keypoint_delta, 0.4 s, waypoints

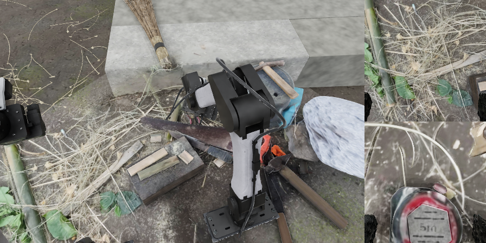R 79 759 578, 15 84 52, 94 4 -34, 85. L -352 439 268, -15 90 42, 94 0 33, 94. Camera 795, 0 83 56, 100 0 0

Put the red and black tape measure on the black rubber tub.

R499501503497501500505500498 L500500500
